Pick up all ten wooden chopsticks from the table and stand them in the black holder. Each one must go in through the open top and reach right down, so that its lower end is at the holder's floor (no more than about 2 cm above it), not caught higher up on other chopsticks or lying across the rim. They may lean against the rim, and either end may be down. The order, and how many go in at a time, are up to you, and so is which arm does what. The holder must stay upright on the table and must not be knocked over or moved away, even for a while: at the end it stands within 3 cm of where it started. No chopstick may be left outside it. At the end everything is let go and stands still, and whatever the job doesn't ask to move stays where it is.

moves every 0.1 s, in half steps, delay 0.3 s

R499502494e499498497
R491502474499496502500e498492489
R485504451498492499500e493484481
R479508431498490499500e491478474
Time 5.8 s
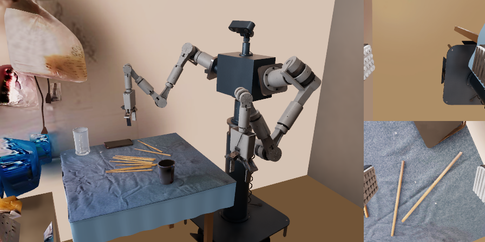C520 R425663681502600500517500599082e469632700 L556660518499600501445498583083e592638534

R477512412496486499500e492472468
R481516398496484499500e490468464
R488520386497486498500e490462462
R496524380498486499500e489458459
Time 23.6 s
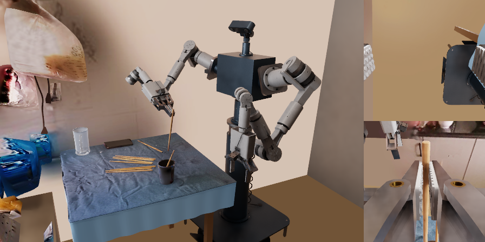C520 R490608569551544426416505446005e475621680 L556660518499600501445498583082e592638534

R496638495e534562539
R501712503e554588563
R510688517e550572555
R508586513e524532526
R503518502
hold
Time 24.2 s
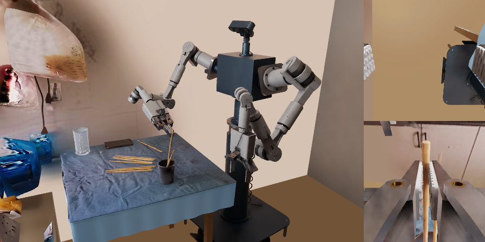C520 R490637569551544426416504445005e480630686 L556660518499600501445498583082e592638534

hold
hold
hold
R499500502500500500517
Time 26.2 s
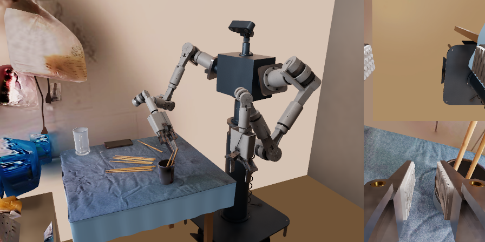C520 R490664592543573448426496433021e479636696 L556660518499600501445498583082e592638534

R427546673548498544500e498516539
R434524663543502541500e499514538
R446506645537506535500e498512535
R459496619531508526500e498510528
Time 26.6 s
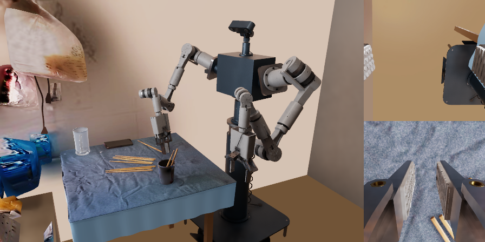C520 R477683629515597483432497426021e479640704 L556660518499600501445498583082e592638534

R472492585521506519500e498506521
R487494549511504509500e500504514
R495498518e501502506
R498500503
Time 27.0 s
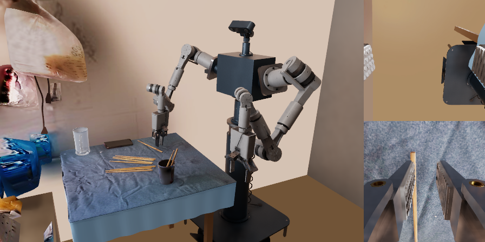C520 R467684658492599509429500429021e478642710 L556660518499600501445498583082e592638534

hold
hold
hold
R501512503
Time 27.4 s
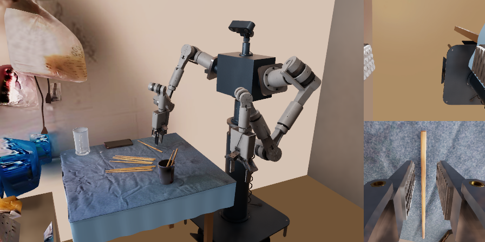C520 R466684662489599513429501430021e479643712 L556660518499600501445498583082e592638534

R502524501
R501528503
R501520503
R502520501e491500513
R502526501e492500516
R499528504
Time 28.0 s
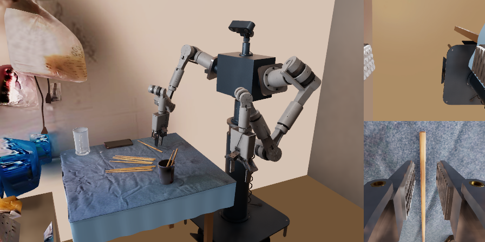C520 R465688662489599512429501430021e480644714 L556660518499600501445498583082e592638534

R501520503
R501516503
R500516500
R502516501
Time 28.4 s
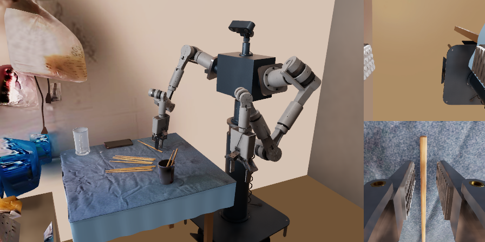C520 R466693662489599512429501430021e479644717 L556660518499600501445498583082e592638534

R502512501e490498508
R500510500e488496507
R496508502
R499500502
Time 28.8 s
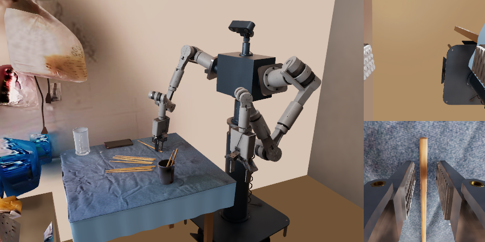C520 R466696663489599512429501430021e480645718 L556660518499600501445498583082e592638534

R500494500
R498496499500500500480
R498498499500500500480
R500500500501500503489
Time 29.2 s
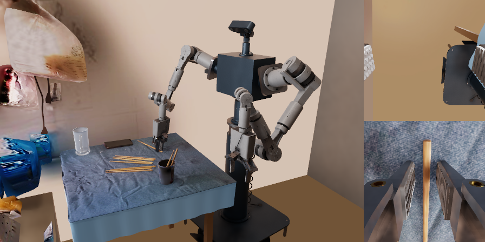C520 R466696663490599513429501430021e479644719 L556660518499600501445498583082e592638534

R500500500500500500495
R500500500500500500495
R500500500500500500495
R500490500
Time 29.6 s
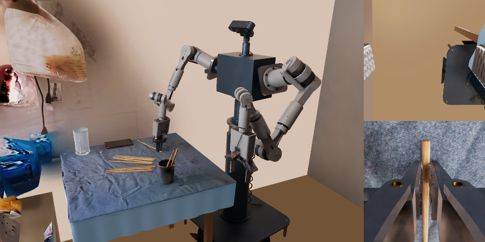C520 R466697663489599512429501430006e479644719 L556660518499600501445498583082e592638534

R500480500
R500476500
R498472499e478486493
R498470499e477484492
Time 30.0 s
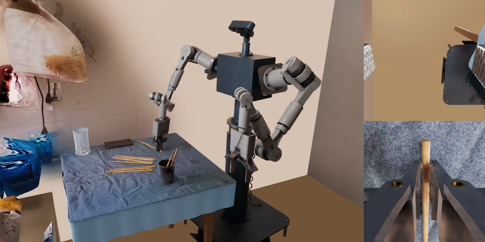C520 R466696663489599513429502430006e478644718 L556660518499600501445498583082e592638534

R496470499
R498472499
R499472497
R499470497
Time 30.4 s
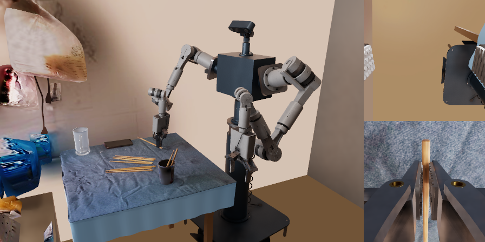C520 R466690663490599513429502430006e475642717 L556660518499600501445498583082e592638534

R498474499
R498488499e485490497
Re487492501
hold
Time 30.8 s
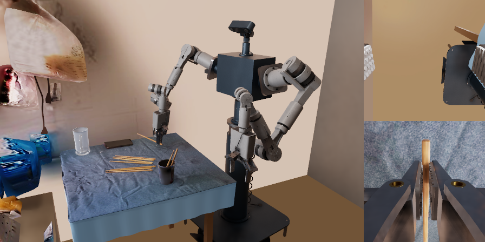C520 R466684663489599513429502430006e473640714 L556660518499600501445498583082e592638534

hold
hold
R504496476495502497495e502498489
R517484410477504484495e505492465
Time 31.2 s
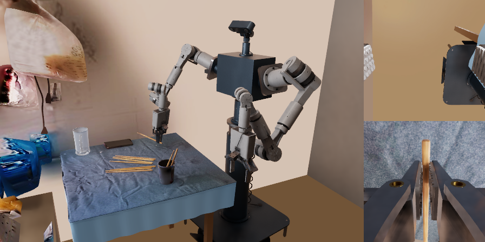C520 R466683663489599513429501430006e472639713 L556660518499600501445498583082e592638534

R535456326454506472495e509482436
R550412261437510458495e516472412
R563358227423514446495e523462397
R563306227419518438495e527456398
R551268255421520435495e530452402
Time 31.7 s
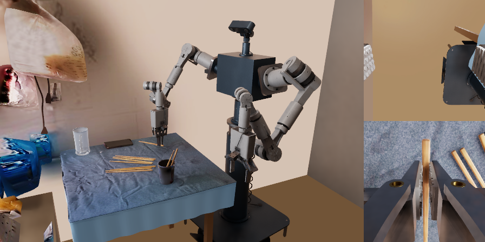C520 R471676637505599489426496433006e473636705 L556660518499600501445498583082e592638534

R532262302430518439495e531452415
R515298363445514449495e526460436
R504372426468508469495e518476462
R502452475489504488495e507490486
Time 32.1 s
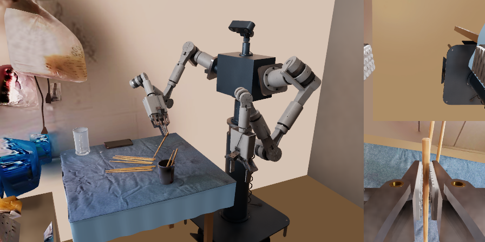C520 R482635582538566435415496447006e478628686 L556660518499600501445498583082e592638534

R501492496
hold
hold
hold
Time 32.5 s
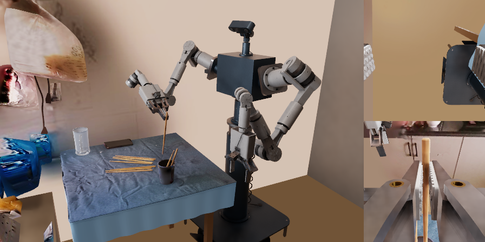C520 R483611568544543421412502452005e481623677 L556660518499600501445498583082e592638534

R498536499e508514510
R495616497e528548533
R496682502e545568552
R503658509e539556546
R506572509e517524521
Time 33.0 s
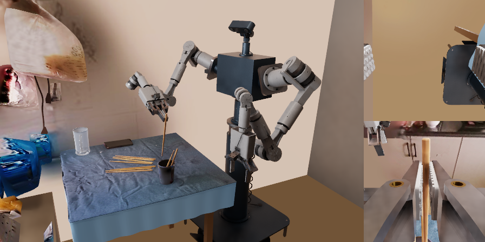C520 R482617567544542420412501452006e482625679 L556660518499600501445498583082e592638534

R502514501
hold
hold
hold
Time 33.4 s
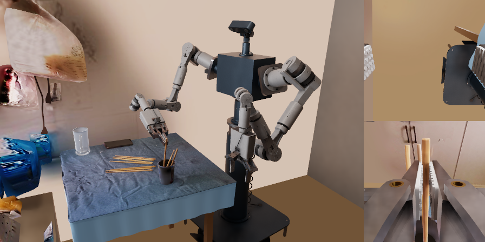C520 R482642569544543421412504453006e489635687 L556660518499600501445498583082e592638534

hold
R499500502500500500529
R498498503500500500529
R498498503500500500526e469500520
R499498502500500500508e462500528
R494494508
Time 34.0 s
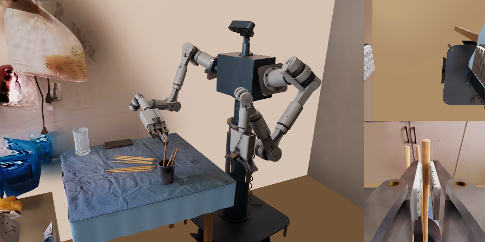C520 R482642569544543421412503453017e488635687 L556660518499600501445498583082e592638534

R494480508
R494472508
R493472510e462490518
R496482507e458492523
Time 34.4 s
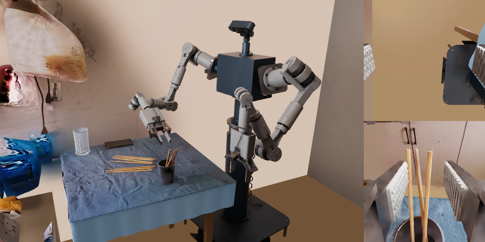C520 R482640569544542421412503453034e483635690 L556660518499600501445498583082e592638534

R495498504
hold
hold
hold
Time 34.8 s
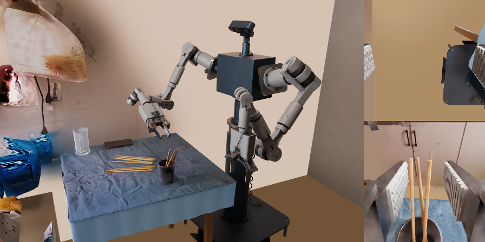C520 R481635571544542421412503452034e478633693 L556660518499600501445498583082e592638534

R503512507503496507500e497500501
R507548522510490521500e494500506
R510592543519480537500e489500509
R504626570528470552500e485498512
R487644595534464564500e483498515
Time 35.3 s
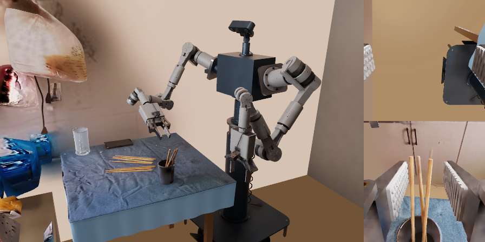C520 R482638572544546423413500451034e477633693 L556660518499600501445498583082e592638534

R465648616541458568500e479496517
R440638636547456570500e478494519
R419614646549456567500e478494519
R410584644548458558500e479496520
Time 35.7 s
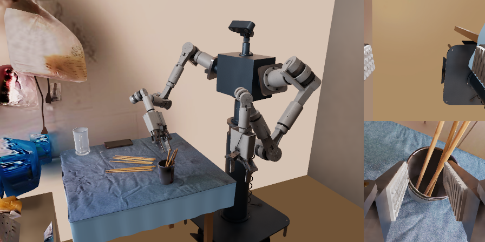C520 R481666589534577447432481429034e474633696 L556660518499600501445498583082e592638534

R408556633545464552500e479496520
R417532613539472543500e483496518
R436514585530480530500e487496513
R462504549518488517500e493498507
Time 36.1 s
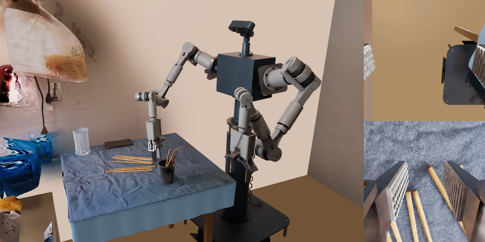C520 R464688620503599486468488406034e470632699 L556660518499600501445498583082e592638534

R485500519506496506500e498500503
R498500503
hold
hold
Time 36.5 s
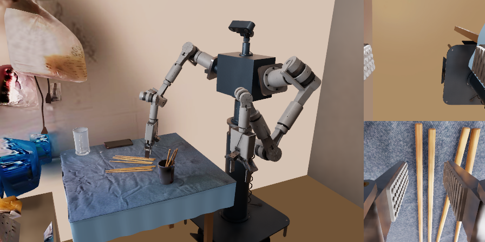C520 R453691635484599503482500402034e468631702 L556660518499600501445498583082e592638534

hold
R501512503
R501524503
R501518503
R502512501
R500514500
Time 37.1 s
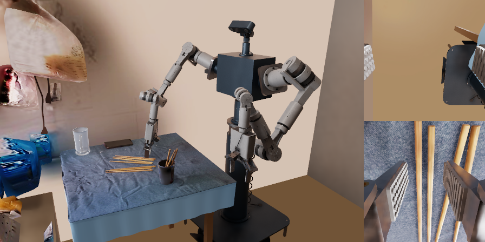C520 R452692635484599503482500402034e468631702 L556660518499600501445498583082e592638534

R500514500
R502514501
R500510500
R500508500
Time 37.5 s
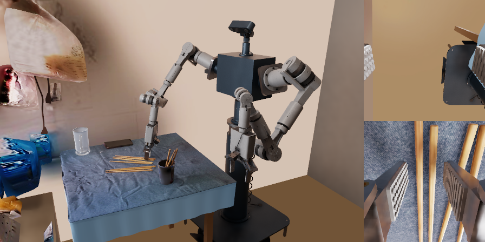C520 R452695635484599503482500402034e468632703 L556660518499600501445498583082e592638534

R500500500
R502494501
R500496500500500500466
R500498500500500500466
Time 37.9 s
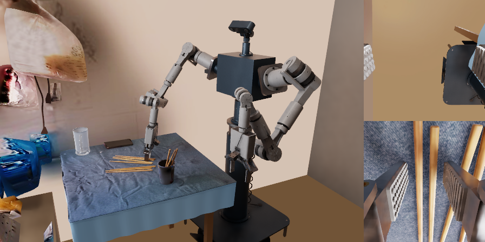C520 R452697635484599503482500402034e469633703 L556660518499600501445498583082e592638534

R500500500500500500478
R500500500500500500490
R500500500500500500490
R500500500500500500490
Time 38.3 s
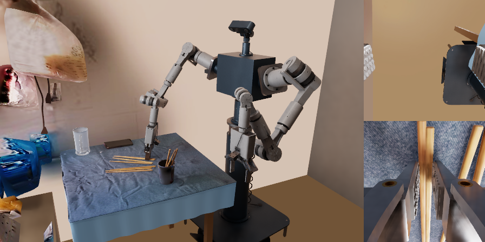C520 R452696635484599503482500402011e469633703 L556660518499600501445498583082e592638534

R500490500
R500480500
R500474500
R498472499
R498472499
